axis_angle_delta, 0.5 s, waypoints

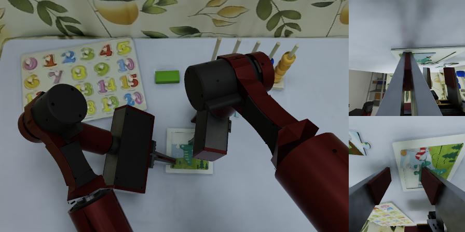R 520 33 31, 3 18 -98, -99 16 0, 47. L 456 98 21, -8 -71 -70, 99 -13 1, 0. Camera 327 106 655, 35 -4 -94, -4 -100 3

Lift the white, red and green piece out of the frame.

right position: -1.3 -1.5 -0.2; rotation: -0.83 0.09 -0.54 12.8; gripper: 4.7
